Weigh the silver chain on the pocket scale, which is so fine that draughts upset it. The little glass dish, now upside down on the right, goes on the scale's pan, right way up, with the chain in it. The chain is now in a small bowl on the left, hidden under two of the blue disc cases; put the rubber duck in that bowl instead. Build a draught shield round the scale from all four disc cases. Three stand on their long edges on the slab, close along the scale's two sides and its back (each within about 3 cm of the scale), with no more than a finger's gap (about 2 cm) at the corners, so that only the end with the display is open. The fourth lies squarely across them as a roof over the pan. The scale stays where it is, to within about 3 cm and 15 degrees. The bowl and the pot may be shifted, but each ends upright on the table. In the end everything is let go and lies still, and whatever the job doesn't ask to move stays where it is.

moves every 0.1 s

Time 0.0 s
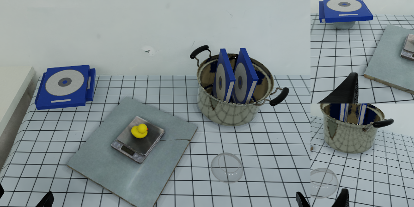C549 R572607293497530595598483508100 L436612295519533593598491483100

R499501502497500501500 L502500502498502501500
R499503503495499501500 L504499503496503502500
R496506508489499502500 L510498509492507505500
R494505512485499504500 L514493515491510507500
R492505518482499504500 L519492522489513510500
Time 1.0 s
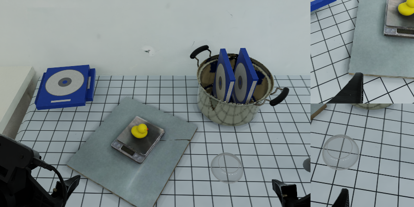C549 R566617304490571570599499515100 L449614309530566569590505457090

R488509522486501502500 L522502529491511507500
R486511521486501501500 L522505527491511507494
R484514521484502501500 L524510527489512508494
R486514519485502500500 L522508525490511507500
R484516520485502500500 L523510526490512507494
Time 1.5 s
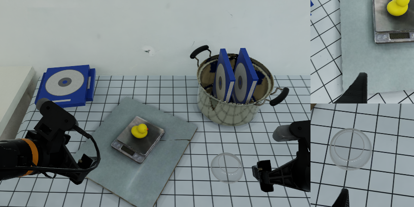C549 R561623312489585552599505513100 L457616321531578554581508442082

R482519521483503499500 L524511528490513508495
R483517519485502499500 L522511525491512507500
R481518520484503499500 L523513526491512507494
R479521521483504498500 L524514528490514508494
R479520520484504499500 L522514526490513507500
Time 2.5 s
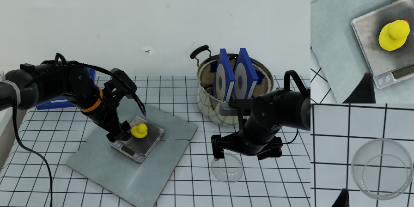C549 R546638328495599516600504503100 L474626343528593525557505418073

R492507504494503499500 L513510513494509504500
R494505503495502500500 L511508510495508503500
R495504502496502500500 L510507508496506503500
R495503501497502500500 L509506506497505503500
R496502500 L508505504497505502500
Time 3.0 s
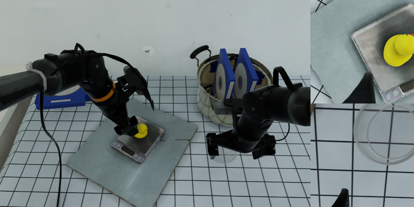C549 R544641330496599511600504501100 L478629349526595517549502413073

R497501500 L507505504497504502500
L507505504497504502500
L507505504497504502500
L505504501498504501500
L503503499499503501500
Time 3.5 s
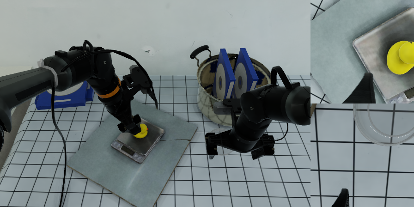C549 R544641330496599511600504500100 L480631351524596514546501411073

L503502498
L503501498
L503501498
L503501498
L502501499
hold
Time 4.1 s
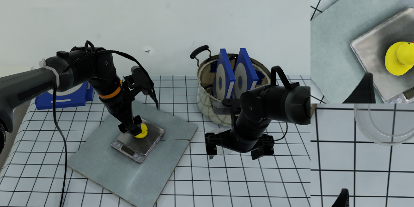C549 R544641329496599510600504500100 L480631351524596513545501410073

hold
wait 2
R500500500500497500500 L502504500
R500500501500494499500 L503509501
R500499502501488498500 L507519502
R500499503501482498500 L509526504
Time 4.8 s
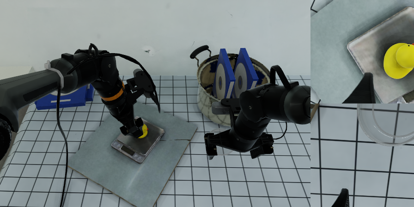C549 R543641330496599510600503506100 L481635350524596512544500410073

R500498503501477497500 L509528506
R501498504501475496500 L508528505
R501498504501474496500 L506522504
R501498504501474496500 L505517504
R502498504501473495500 L504511503
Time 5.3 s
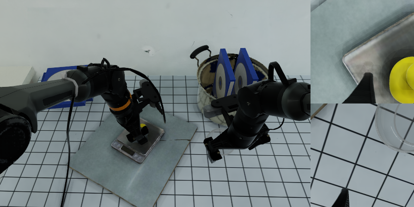C549 R543640331496599510593500537100 L483644352523597512543501410073

R502498504501473495500 L503507502
R502499505501472495500 L503504502500499498495
R502499505501472495500 L502502501500499498495
R502499505502473495500 L502502501500499498490
R502499506502473495500 L501500502501499499490
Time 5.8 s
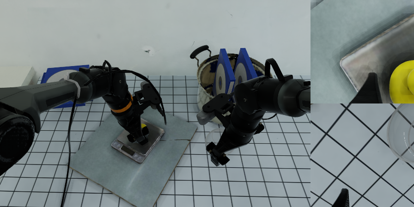C549 R542639333497599510575496566100 L484645351524596511543500410063

R502499506502473495500 L501500502501499499490
R502499507501473495500 L500500502501499499490
R501499507501472495500 L500500501501499499490
R501499507501472495500 L500501500500499499490
R502499506502473495500 L499501500500499500490
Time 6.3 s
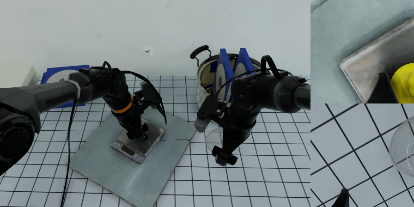C549 R542639336498599510547492588100 L485645352525596512544500410044

R502499506502473495500 L499500500500500500490
R502499507502473495500 L499495500500500500490
R501500508501473495500 L499490500500500500490
R501500508501473495500 L496480497500498500490
R501500507501473494500 L492471493500497500495
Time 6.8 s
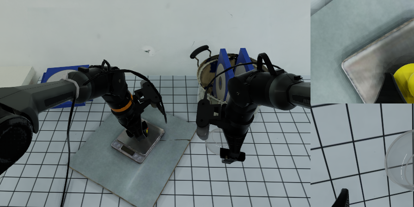C549 R542639338499599511515490598100 L485643352525596514544501410037

R502500506502474494500 L481474484500493499495
R502500506502476495500 L470483476499490499495
R502500505501480496500 L469492476498489500505
R501500506501482496500 L470495478500488499500
R501499507502483496500 L471496477502487498500
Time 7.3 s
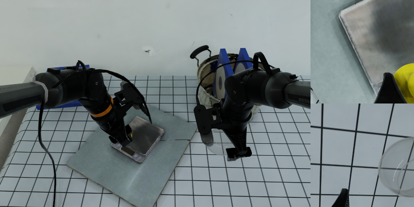C549 R541639340500599511487489598100 L474638342524596515555499416037

R502500506502483496500 L468497474503486498500
R502500505501486497500 L476497482503489498500
R502500505501486497500 L477499482503489498500
R502500506501485497500 L475500480503487497500
R502500507502484497500 L470502475504485497500
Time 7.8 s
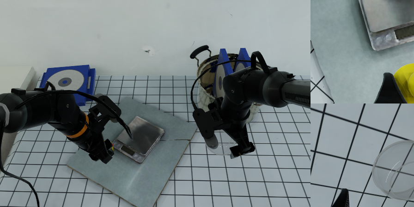C549 R541639342501599512468489594100 L462638332523595521567500426037

R502500506501487497500 L477501482503488498500
R502500507502487497500 L478503482504488498500
R503500507502486497500 L475505480504487498500
R503500508502484496500 L471508475504485498500
R503500507502487497500 L477506482503488499500
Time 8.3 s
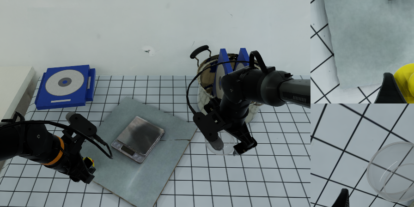C549 R541640343501599513453489587100 L451641322520594528578502438037

R503500508502486496500 L479508482503488499500
R504500509502485496500 L479509481503488500500
R504500510502484496500 L478511479502488500500
R504500508502487497500 L483508485502491500500
R504500508502487497500 L488510491500494501500
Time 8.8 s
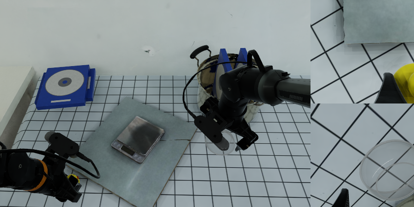C549 R541640345502599514438490578100 L444646314516593532586503449037

R504500509502487497500 L492511495498496501500
R505500510502487497500 L494512496497496501500
R505500510502489497500 L494513495496497501500
R505500508502493498500 L496510496497498500500
R505500506502495498500 L497509498497499500500
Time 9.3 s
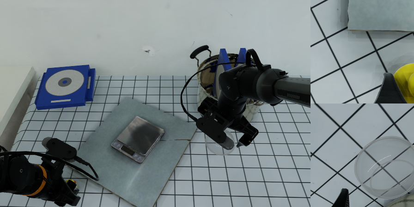C549 R541640347502599515428491569100 L442649312514594530588502453037

R505500506502495498500 L499509499497500501500
R505500506502495498500 L499510499496500501500
R505499507502494498500 L499510501496500501500
R505499506502496499500 L500506503
R505499506502497499500 L500504503
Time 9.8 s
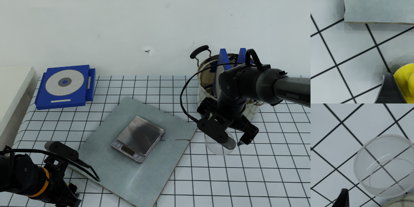C549 R541640348502599515425492565100 L441653311513596525588500453037

R505499505 L500504503
R505499505 L500503503
R504500504 L500502503
R503500503 L500500503
L500500502
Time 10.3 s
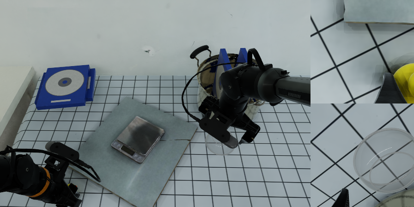C549 R542640349503599516424491564100 L441653311513596525588500453037

L500500502
L500500502
L500500502
L500500502
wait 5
R500504500
R499509500498500499500
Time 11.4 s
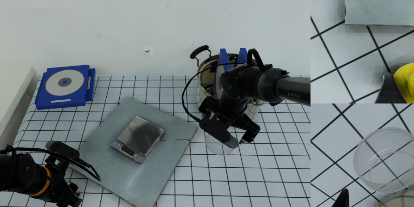C549 R542641349503599516424491564100 L441654312513596525588500453037

R500520500496500499500
R500528500494500498500
R500530499494500498500
R499529499494500498500
R499521499496500499500
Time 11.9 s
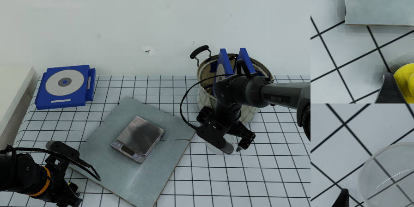C549 R542652349506599509423499564100 L441654312513596525588500453037

R499515500
R499509500498500500500
R499505500
R499502500499500500495 L500500500499500500533
R499501499499500500495 L500500500499500500533
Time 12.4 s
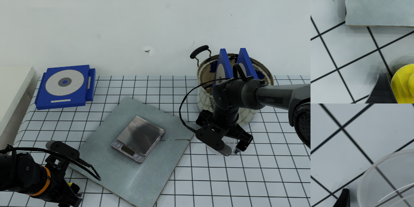C549 R542655349506600508423500564098 L441653312513596525588501453048

R499501499499501500490 L501500499499500500521
R499501499499501500490 L501501498
R499501498499501500490 L501501497
R500501498499501500490 L501501498
R500501498499500500490
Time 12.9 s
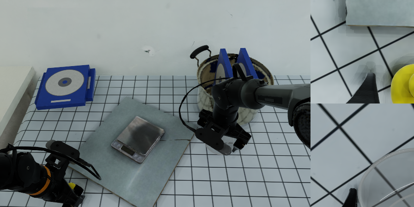C549 R542655350506600508423500564086 L441654312513596525589500454068

R500501498499500500495
R500501498499500500495
R500496496500500500495 L499493499503500500500
R499491495500500500505 L498487498506500499500
R497480490 L497472494511499498500
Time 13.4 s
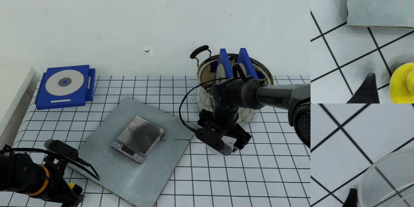C549 R542655349506600507423500564086 L441651312513595528588501453068

R496468486501499501500 L497461490515498497500
R492459483506497503500 L503456490513496493500
R488455481511494504500 L510457489509495490500
R484456478516491506500 L522460488500494485500
R482457480520489508500 L531462487494494481500
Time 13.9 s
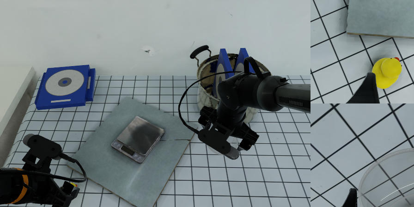C549 R539640341502599517420492559086 L444634308522589540591496458068

R483457481522487509500 L538462488490494479505
R484458481523486509500 L542461489489495478505
R484458482524486509500 L543462489488495477507
R484458482524486509500 L542462489488496477505
R484457482524486510500 L542462489488496477506
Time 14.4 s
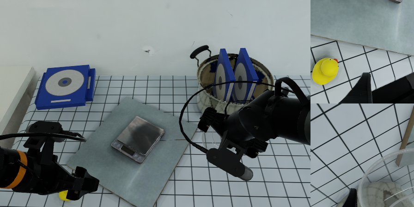C549 R534624332486589543413468538086 L459620304545585527588464469078

R484457481523486510500 L542461489488496477500
R485457480523486511500 L542460490488496477506
R485457480523486511500 L542459490488497477505
R485458479523486511500 L541458490488497477507
R485457478523486512500 L540458489487498477505
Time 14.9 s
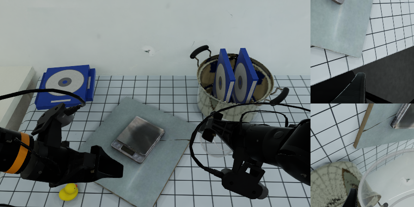C549 R530611325469573561413452514086 L473607301564574519576438481087

R485457477523485512500 L539458489487498478506
R486457476522485512500 L538458489486498478500
R486457475522485512500 L537457489486498478506
R486458474522485512500 L536456489486498477505
R486458473523485512500 L535455490486499477505
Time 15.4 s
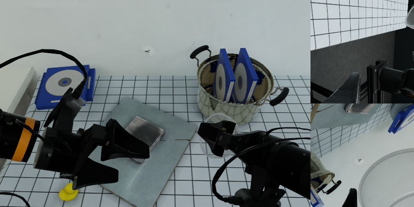C549 R526595315447547571422441481086 L489589297584553509554416500097

R487457472523484512500 L534455491486499477500
R488456471523485512500 L533455492485500478500
R488455470522485513500 L532454492485500478500
R488455468522484512500 L530455492486500479500
R489455467523484512500 L527456492486500479500
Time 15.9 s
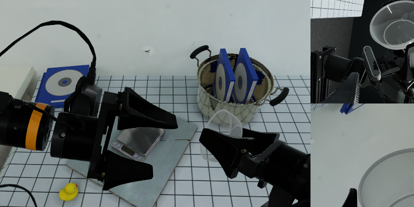C549 R522580305429519568436441450086 L501573294596530502529406519098

R490462470519486511500 L519466494490500484500
R492469475515489509500 L512477496494500489500
R495476480511491507500 L507485497497501493500
R496480483510493505500 L506489498498501495500
R496483484509493505500 L505491498498501496500
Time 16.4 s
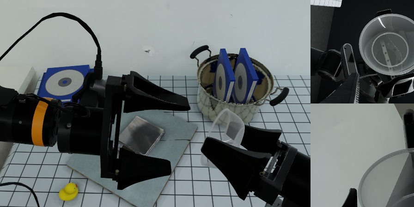C549 R519571298421503561447446434086 L505566294598519500518405527098

R497486488507495504500 L504492498499501497500
R498486488506495504500 L503493498
R498487488506495504500 L502494498
R498486487507495504500 L502495498
R499487488506496504500 L502495498
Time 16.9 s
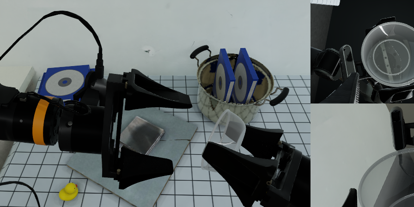C549 R518569295419498558451449429086 L505565293598518500517405527098

R499489491505497504500 L502495498
R499491493504497503500 L501496498
R499493494503498503500 L501497499
R499493494502498503500
R500494494502498503500
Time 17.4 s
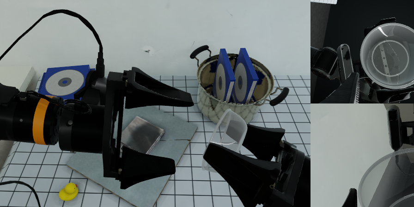C549 R518567294418496557452450428086 L506564293599517500516405528098

R500494495501498503500
R500495496501498503500
R499496496
R500498498
hold
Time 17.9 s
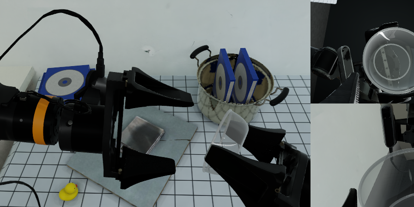C549 R518566293417493556455449426086 L506564293599517500516405527098

hold
hold
hold
hold
L504502500
L508504500
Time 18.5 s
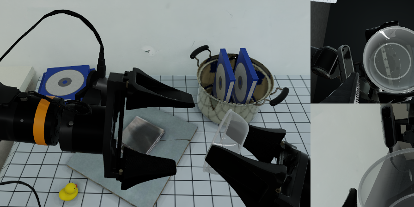C549 R518566293417493556455450426086 L507564292599516498516405527098

L517505501
L521507504
L519507506500497501500
L516505507500496501500
L514504507500497501500
